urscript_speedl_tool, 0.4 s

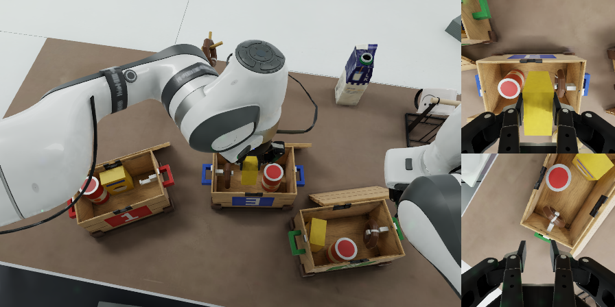R 351 633 170, 12 99 -12, -51 16 84, 34. L 40 669 310, 0 100 -1, -100 0 3, 37. Camera 880, -1 89 45, 100 1 0

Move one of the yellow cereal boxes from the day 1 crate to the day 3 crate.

speedl(in_tool([0.000, 0.000, 0.000, 0.00, 0.00, 0.00]), a=5) # right
rq_move(155) # right
speedl(in_tool([0.001, 0.000, 0.070, 0.00, 0.00, 0.00]), a=5) # left
rq_move(255) # left
